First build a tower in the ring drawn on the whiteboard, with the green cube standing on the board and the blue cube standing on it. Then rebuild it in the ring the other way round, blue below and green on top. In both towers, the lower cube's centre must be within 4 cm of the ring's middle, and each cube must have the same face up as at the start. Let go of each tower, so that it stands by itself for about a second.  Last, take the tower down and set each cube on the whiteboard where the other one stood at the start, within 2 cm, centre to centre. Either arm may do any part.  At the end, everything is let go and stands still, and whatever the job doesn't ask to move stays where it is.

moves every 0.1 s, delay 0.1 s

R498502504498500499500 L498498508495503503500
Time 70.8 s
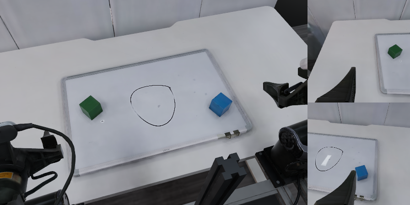C554 R577622352465550579591497542100 L433621309470551580594505532099

R496504509497499498500 L496497516489507506500
R493507516494499496500 L495496525485510508500
R490510523493498494500 L495494531484513508500
R488515528491497493500 L496496537484515507500
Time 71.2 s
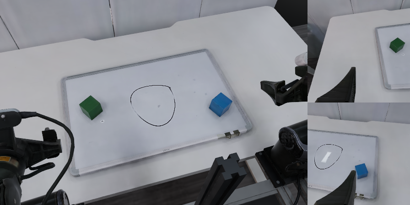C554 R575624355467557575591496542100 L431621314473562573596516522099

R486519530490497492500 L498499540484516506500
R486523530489496493500 L498503543485516505500
R486526529490496493500 L499507544486518504500
R489518520494497496500 L501505533492513501500
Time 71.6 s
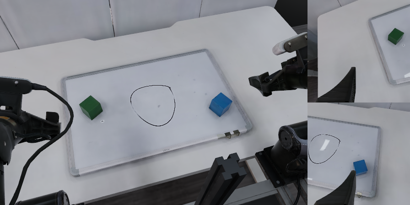C554 R571632365470570565588495547100 L430623326481575563597524501099

R490519517494497496500 L504507532493513500500
R491522517493498495500 L505510535492513499500
R492521515494498495500 L505510533493512499500
R491522513494497496500 L507513534493513498500
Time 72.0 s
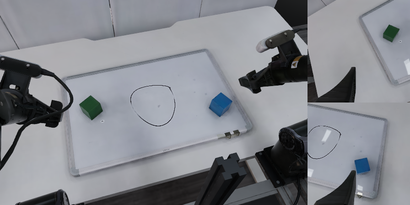C554 R568638369471577557586495550100 L431627336490582557596523484099

R490524511493496495500 L508517536493514497500
R490525510493496496500 L509518535494513497500
R490525508494495496500 L510521535494513497500
R489525507494495496500 L511524534494513497500
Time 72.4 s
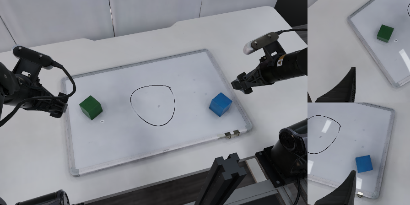C554 R566645372473582550585495553100 L432633345499587549594518471099

R488526506494494496500 L512526535494514496500
R492518504496496497500 L509517525496510497500
R493519502496496497500 L510519523497509497500
R492521501495495497500 L511524525496509497500
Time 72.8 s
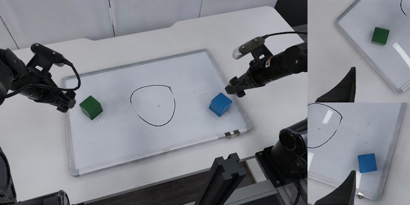C554 R563653374475587543582495558100 L435642354509591541589511457099

R491526501494495496500 L512531528495511497500
R493519500496496498500 L510522521496508498500
R494518499497496498500 L510524519497508498500
R495518499497496498500 L511528520496508497500
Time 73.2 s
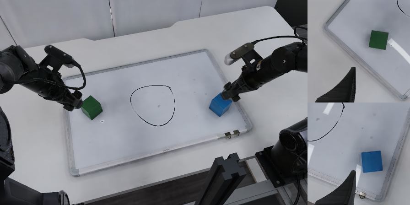C554 R561660374477591536579496562100 L438651360515593534585506448099

R494520498496496497500 L511532521496509497500
R495515498497497498500 L509524516497507498500
R496513498498497498500 L508520513498506498500
R498512498498498499500 L507518511498505499500
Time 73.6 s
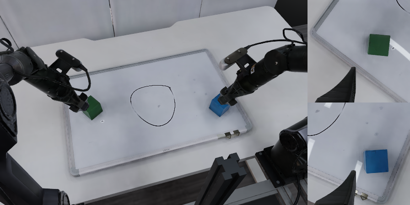C554 R559665374478592531576497564100 L440661364519594528580501440099

R498512498498498499500 L507518510498505499500
R499510498 L507516509498504499500
R499508499498499499500 L506513508499504498500
R499507499 L505508507
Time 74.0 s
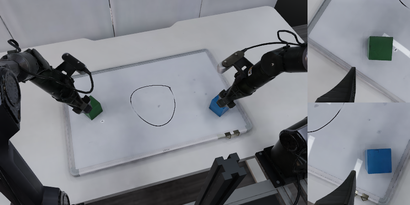C554 R559668373479593529575497566100 L441666366521595524577499437099

R499506499 L505507506
R498505499500499499500 L504507506500501499500
R498506499499498499500 L504508505499502499500
R498507499 L504509505
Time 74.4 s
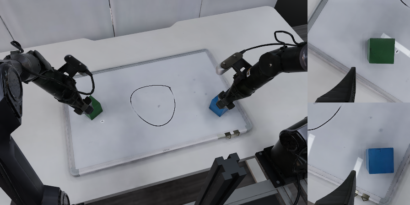C554 R559669373479594527575497566100 L441669367522595523576498435099

R499506499 L504507505
R499503500 L504504504
R500502500 L504501504
R500503499 L504500503
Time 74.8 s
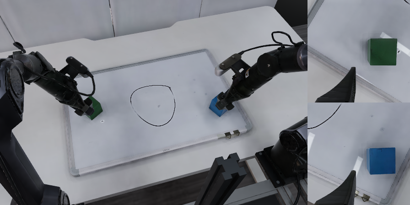C554 R559670373480594527575497567100 L442670367523595522575497434099

R500502499 L504500503
R500502499 L504500503
R500502499 L503500503
R500502499 L503500503
R500502499 L503500503
R500502499 L503500503
R499502498 L503500503
R499502498 L503500502
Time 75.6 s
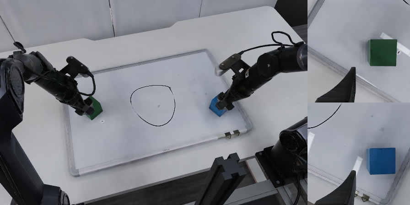C554 R559670373480594527574497567100 L442670368523595523575497434099

R500502499 L502500501
R500502499
R500502499
R500502499
R500502499
R500502499
R500502499
R500502499
R500502499
R500502499
R500502499
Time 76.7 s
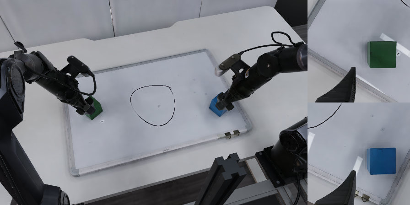C554 R559670373480594527574497567100 L442670368523595523575497434099

hold
R497510502500500500493 L503509504500501500494
R495519505500499500493 L506519507500502500493
R492527508500499500490 L508527510500502500490
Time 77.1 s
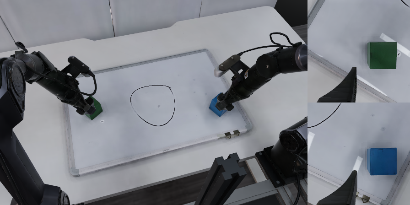C554 R558673373480594526574497567094 L443673369524595522575497434094

R491530510500499500493 L509530512500502500493
R491527509501499501490 L508526512500501501490
R492523508501499501493 L507523511501501501492
R494517506501499500478 L504516508501500500478
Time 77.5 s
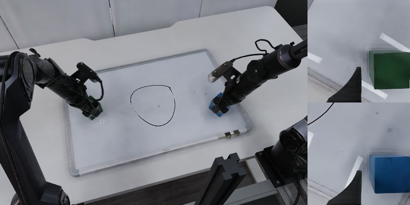C554 R556682376480595525574498568082 L446681372524595521573496432082

R496512504501499500481 L503511506501500500481
R498506503501499500464 L501505503500500500464
R498502503501499501473 L500502502500500500472
R499501502501500501486 L500500501500500500485
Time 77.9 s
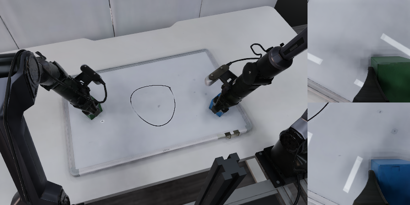C554 R555685377480595526573497568049 L447685374524595521573497432049

R499500502501500501486 L500500500500500500487
R499500501501500501486 L500500499500500500487
R500501501 L500500499500500500487
R500490501 L500490499
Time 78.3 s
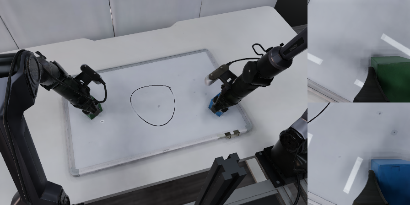C554 R554685377480594526574497567049 L447685374524595522573497432049

R500479500 L500479499
R500467499 L499466500
R501459500 L499455500
R501470502 L499466499
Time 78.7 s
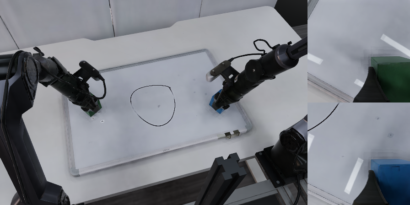C554 R555678376479594526574498568049 L447678375524594522573497432049

R500483502 L499481498
R499492502 L499492497
R499494502 L499495497
R498494503 L499494498
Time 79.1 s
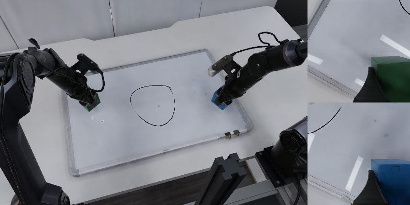C554 R555675376480595525574498567049 L447674375524594522573497432049

R498495504 L499494498
R498495504 L499495498
R498495504 L499494498
R498495504 L499494498
R498495503 L499494498
R498495503 L499494498
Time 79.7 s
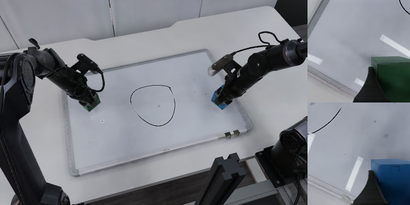C554 R555674377479594526574498567049 L447674375524595522574497432049

R499497501 L499494499
R499498501 L499496499
L499498499
hold
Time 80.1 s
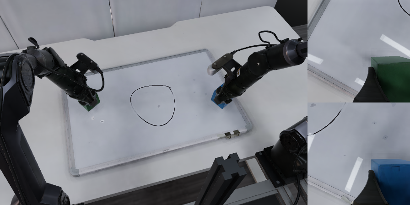C554 R555674377479594526574497568049 L447673374524595522573497432049

R500498501
hold
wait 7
R497495508500498500490 L508500501
R494490515500497500490 L517500502
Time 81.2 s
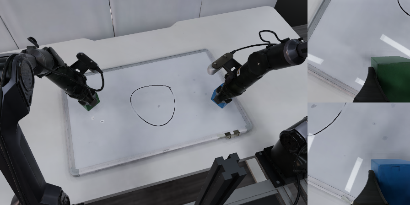C554 R554673378479594526573497568049 L447673374524595522573497432049

R491485525500495499490 L530499504
R490484529499494499490 L539499507
R492487526498494499490 L537499508501499501490
R494491519498495500490 L538499511
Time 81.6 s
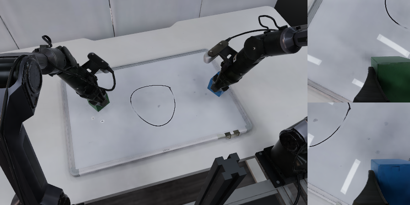C554 R551667386478594527569496572049 L457673374524595520573496432049

R496494514497496500490 L539500511
R496496512497497499490 L541501511
R498499507 L543503510501498500490
R499502502 L543503510
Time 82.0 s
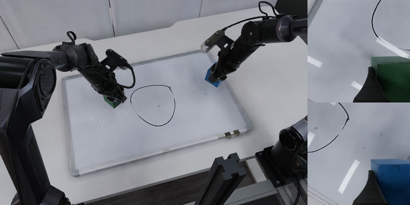C554 R549664392477594525566497575049 L470671376523595521573497432049

R501504499 L541503510
R501504499 L542504511
R501504500 L543505510
R501503500 L535505508
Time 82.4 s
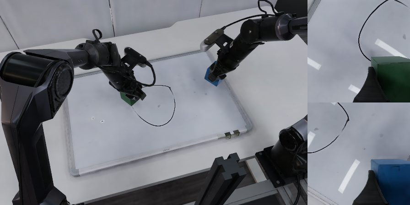C554 R549664392477594524566497575049 L483672378522595521574497433049

R501503500 L532511507500499500490
R500502500 L531517506
R500502500 L526524505
R500502499 L520528504501499500490
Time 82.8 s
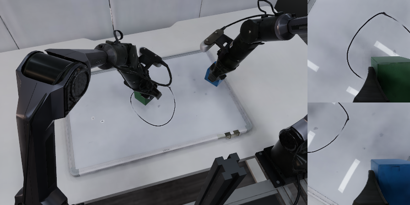C554 R549664392477594524566497575049 L494675380522595521575497434049

R500502499 L511527505
R500502499 L506524505
R500502499 L503518504
R500502499 L502515502
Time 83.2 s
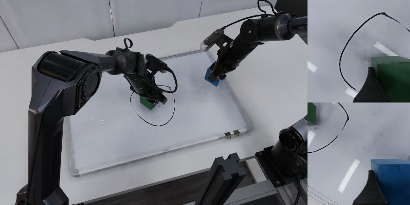C554 R549664392477594524566497575049 L497682381522595522576498435049

R500502499 L503511501500501500514
L503508500500500500513
L503506500500500500509
L503506501
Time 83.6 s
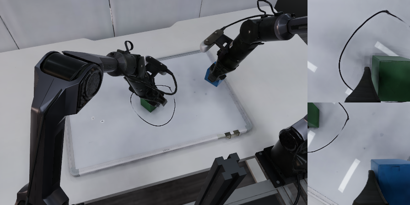C554 R549664392477595523566497575049 L497683381521595522576498435060

L503506501
L503506501
L501497498501501500520
L499488496501501500520
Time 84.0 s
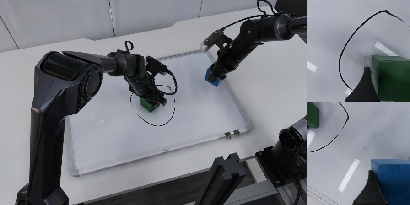C554 R549664392477595523566497575049 L497683381521595522576498435070

R494500498 L492476491501501500528
R487500496 L487466487500500500520
R484500496 L483465486500500500510
R475499495 L473475485
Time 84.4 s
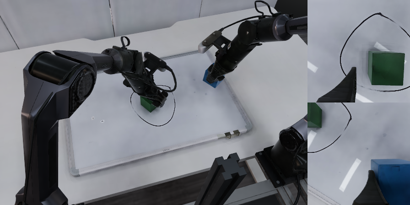C554 R547665390477595522566498575049 L495674378522595523576498434098

R468498494 L464484484
R463498493 L459490482
R473498497 L471495486
R471497497503501501490 L472496486
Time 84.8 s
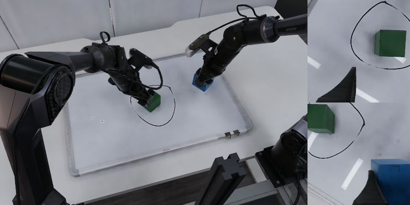C554 R536665387478595521566498576049 L483669374521595523576499435098

R465497496503501501490 L468496485
R458497494503501502490 L462495483
R468497496502501502490 L471496488
R468497495 L472497487
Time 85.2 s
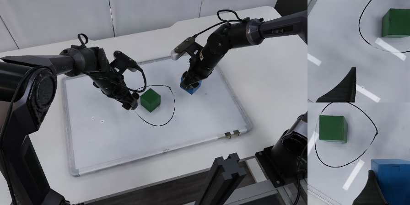C554 R527665385478595522566498575049 L473667370521595523576499435098

R465497494 L469497485
R462497493 L467497483
R471497494 L474497487
R477498496 L479498489
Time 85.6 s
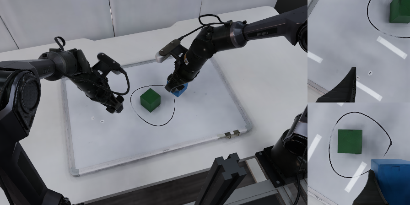C554 R516666382477595523566498575049 L463666366522595523576499435098

R480498497 L482498490
R481498497 L484499490
R484497497 L486499491
R487497498 L489499492
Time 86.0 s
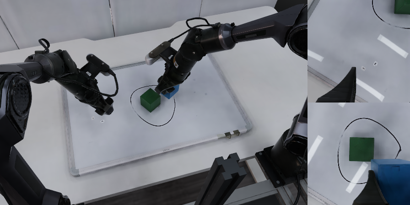C554 R509666381478595523566498575049 L456665364522595524576499434098

R490497499 L493500493
R491497500 L494500493
R491497500 L494500493
R491497500 L493500493
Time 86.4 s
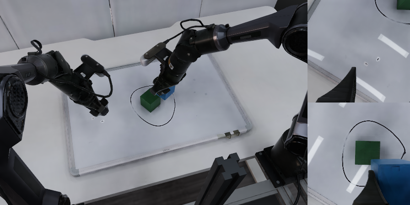C554 R506666380478595523566498575049 L453664363522595524575499434098

R490497499 L493500494
R492497500 L496500494
R495497501 L498500496
R497497501 L500501496
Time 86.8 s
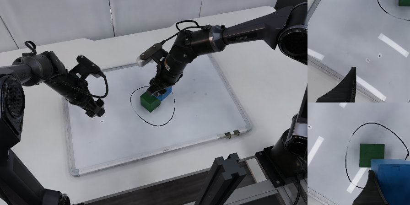C554 R504666379478595523566498575049 L451664362522595524575499434098

R498497502 L501501496
R498497502 L501501497
R498497502 L501501497
R498497502 L501501497
R498497502 L502501497
